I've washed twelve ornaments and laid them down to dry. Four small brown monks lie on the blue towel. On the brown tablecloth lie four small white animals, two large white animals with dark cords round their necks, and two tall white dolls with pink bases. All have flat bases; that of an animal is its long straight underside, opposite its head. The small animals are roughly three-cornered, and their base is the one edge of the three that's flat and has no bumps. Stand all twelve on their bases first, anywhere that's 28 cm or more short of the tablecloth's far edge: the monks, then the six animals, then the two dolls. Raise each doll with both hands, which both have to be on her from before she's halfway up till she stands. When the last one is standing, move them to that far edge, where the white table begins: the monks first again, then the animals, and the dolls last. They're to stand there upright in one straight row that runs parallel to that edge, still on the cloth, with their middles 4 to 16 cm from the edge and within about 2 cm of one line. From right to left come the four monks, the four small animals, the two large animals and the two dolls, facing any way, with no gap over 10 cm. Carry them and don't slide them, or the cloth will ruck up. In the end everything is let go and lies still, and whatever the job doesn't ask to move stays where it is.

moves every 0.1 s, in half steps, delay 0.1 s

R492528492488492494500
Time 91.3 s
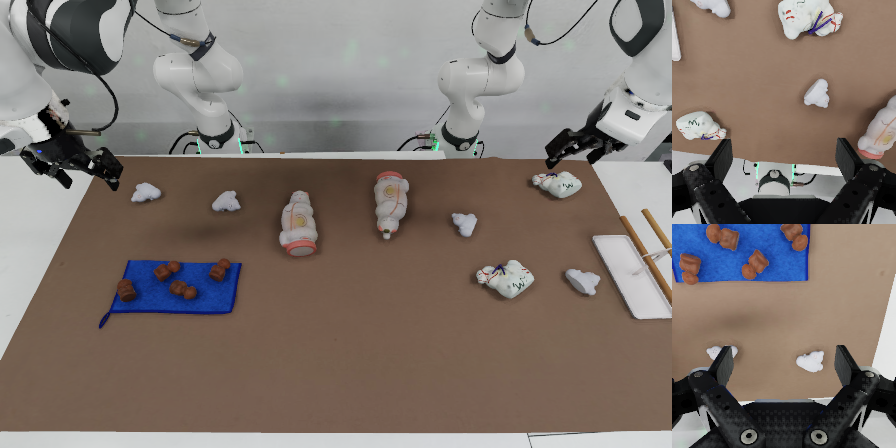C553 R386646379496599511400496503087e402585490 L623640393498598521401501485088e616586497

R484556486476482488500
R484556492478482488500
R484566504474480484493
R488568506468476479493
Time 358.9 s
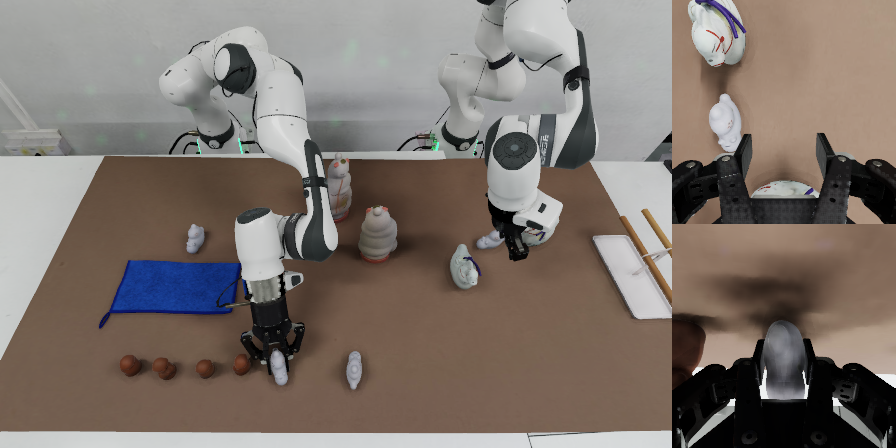C553 R474719312512575434598500517038e460634460 L611695379535594505511501401058e609589486

R502494502500500500514 L496552590498502502500
R506488502 L496546594494504502500
R506466510 L499552588494504502500
R504448518 L503558582494504502500
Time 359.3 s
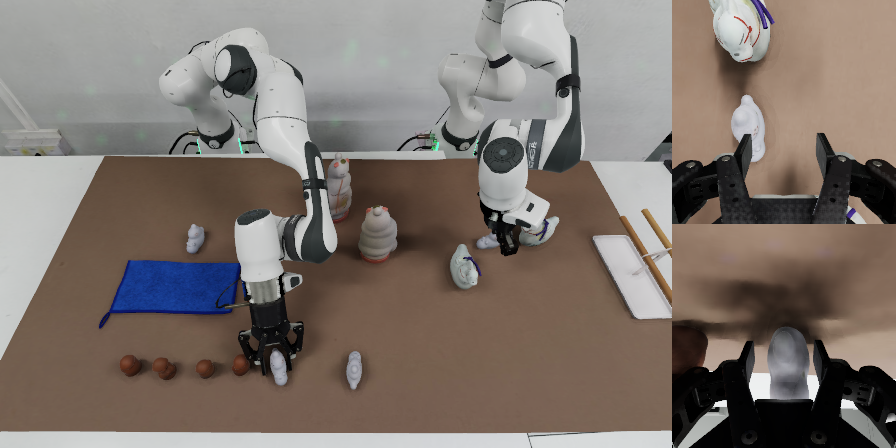C553 R473720312511575435599500517054e460634460 L611703389535593507512503401058e610588489

R506448520 L501544560494504502500
R503432538502496498500 L501540542494502502500
R499420556506494500500 L504536524494502502500
R495422564508494500500e495414560 L506530516494502502500
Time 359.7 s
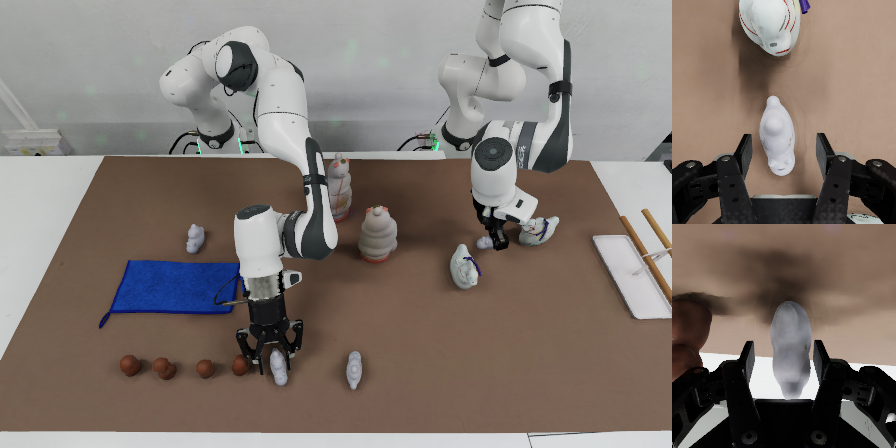C553 R473714311510573432598502517054e460632462 L611711397535593507511503401058e611587492

R485424580518482506500e481396564 L510532510494502502500
R472430592524470514500 L512534506494502502500
R473452582522474512500 L510528504
R467462583524470512500 L508528504
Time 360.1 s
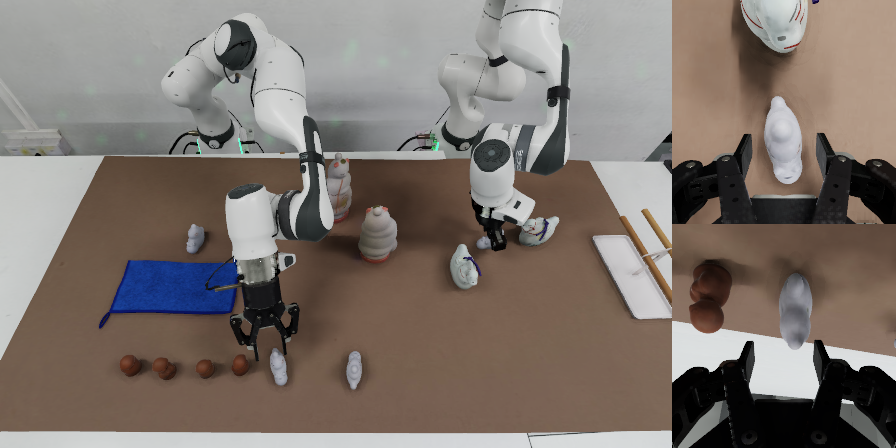C553 R471703316511576436596507526054e460624467 L612715398534594505510502401058e611587492

R467472585526464516500 L506526502
R463478587528456518500 L504520500
R463478587528454518500 L504516500
R462480589528452516500 L504512500
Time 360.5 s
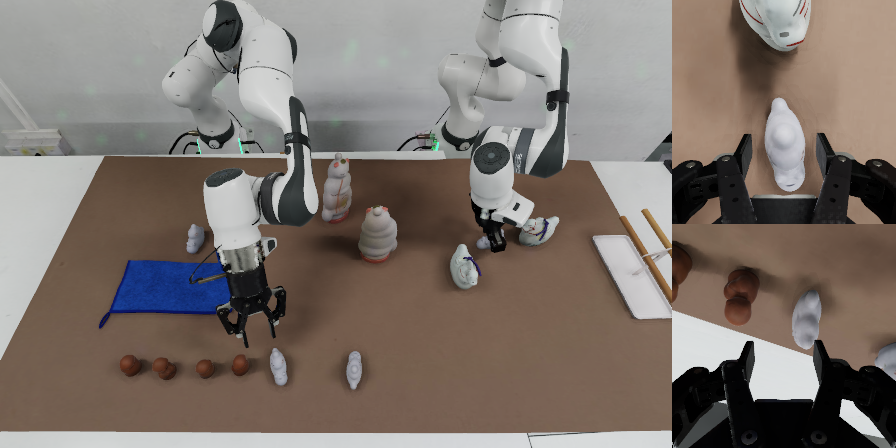C553 R465699323513583445589514543054e455616470 L613717398534594505510502401058e611587491

R462482589526450514500 L504510500
R462484589526448512500 L504508500496500500460
R461486587526448512500 L504510500496500500460
R461488585526446510500 L504508500496500500460
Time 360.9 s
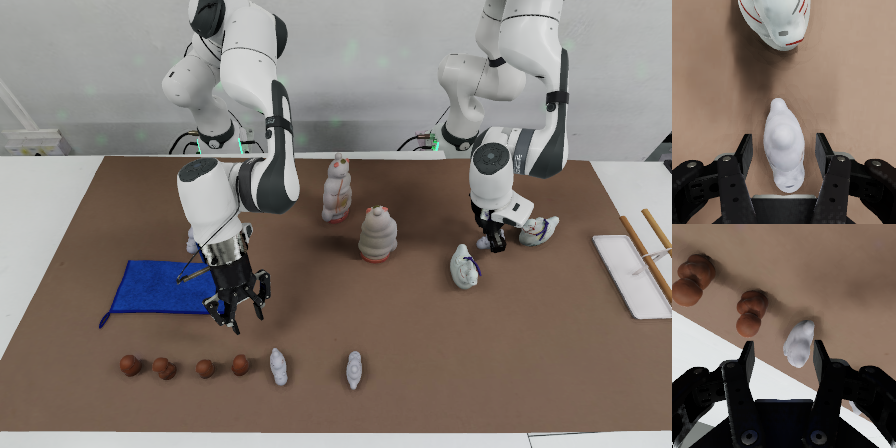C553 R459697330516589458574518565054e449609472 L613717398534594505510501401050e611587491

R461488583526446508500 L502506502498500500460
R461490583524446506500 L502506502500500500466
R461490581524446504500 L502506504500500500466
R461490583522444502500 L502482502500506500466
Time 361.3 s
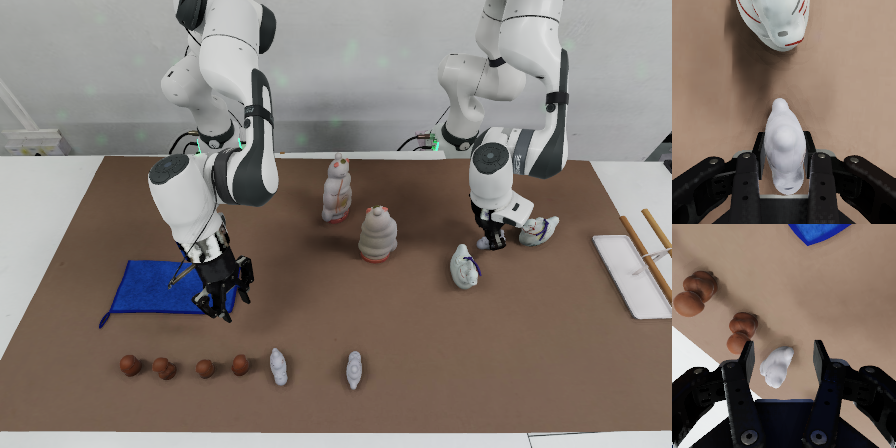C553 R452696338518594472553514583054e443605471 L613718398534594504510500400035e611587491

R463490581522444502500 L502458502500514500490
R469490577520448500500 L496430500500526500490
R475488572518454498500 L488404498500534502490
R481486564516460498500 L484392500502538502490
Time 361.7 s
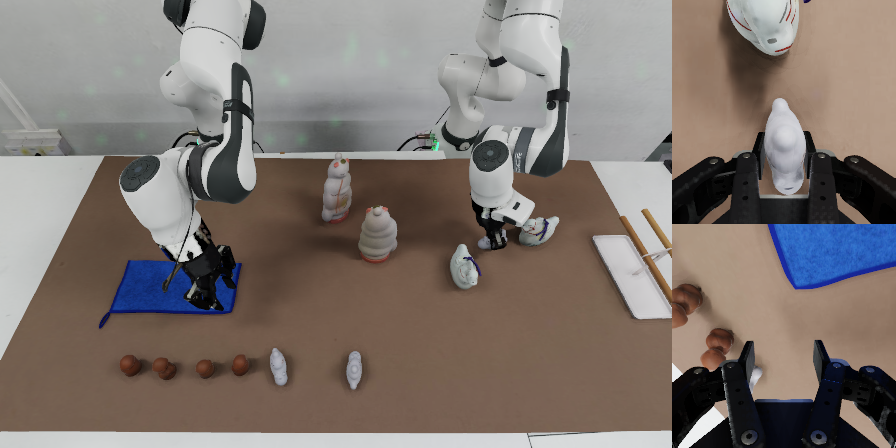C553 R445697346520597486529508595054e438602471 L613715397535594501504500400035e612587493

R491486550512472496500 L486410506502530500490
R495484544512476496500 L478426502502526500490
R495484542510478498500 L472442498504524500490
R493484540510478498500 L468454495504524498490
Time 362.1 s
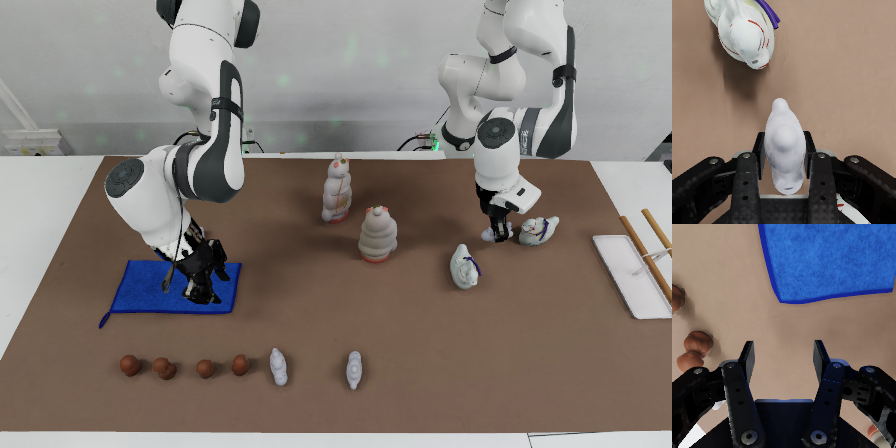C553 R442697350522597493516503599054e436601470 L612704395534594495491498400035e614585500

R495482538510480498500 L468458493506522498490
R495482536508484496500 L470458493504518498490
R495482534508486496500 L476458494504516498490
R497482534508486498500 L478460496504514498490
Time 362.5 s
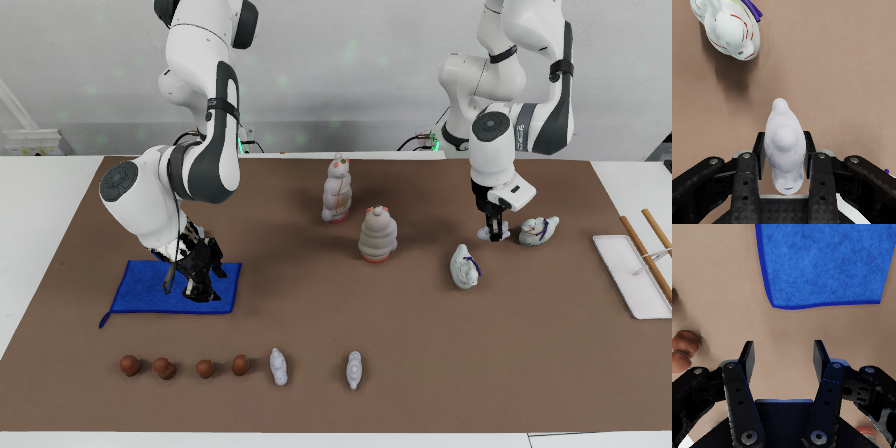C553 R441697352523597497508501600054e435601469 L608702393533594493483498401035e614585501

R497482534508488498500 L480462496506514498490
R499480532508488498500 L480462498506514498490
R499480532506488498500 L480464498506514500490
R499482530506490498500e464476511 L484468500504512500490
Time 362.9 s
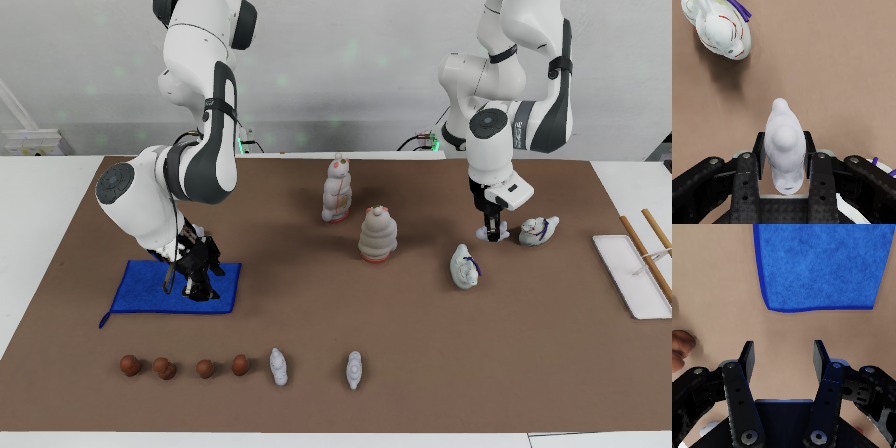C553 R440697353523597499504500600054e434601469 L606700392534594491479498402035e614585501

R500482528506492498500 L486472504504508500490
R502480528506494496500 L488474506504506500490
R502478526504496496500 L490476506504506500490
R504478526504496498500 L490476506504506500490
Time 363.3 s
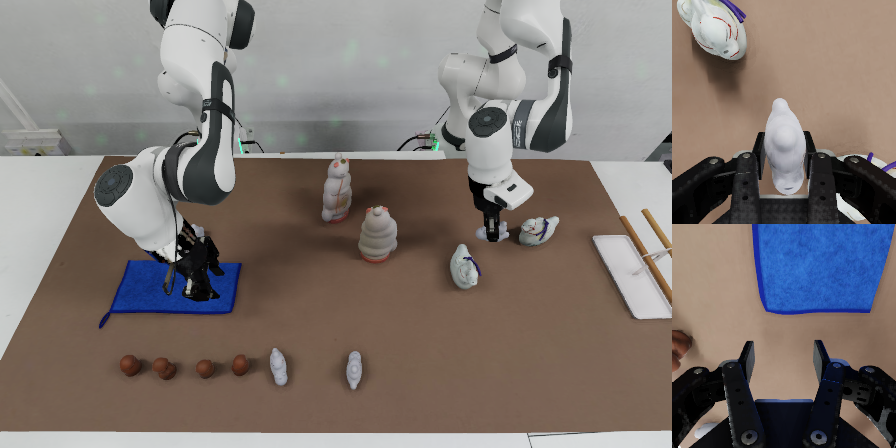C553 R439698353523597501502499600054e433601468 L605699391534594491478498403035e614585501

R504480524 L490476506504506500490
R504484520 L490478508504506500490
R502492514 L492482508
R500500510 L494490506
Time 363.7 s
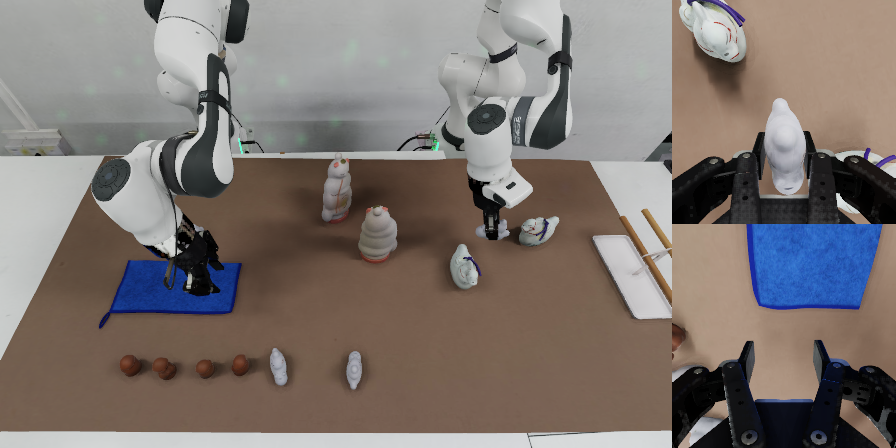C553 R440695356523597503500498600054e430599470 L605696391534593491475499403035e614585502

R500506504 L496498504
R498506500 L498504502
R498506496 L500506502
R498502494 L500506500
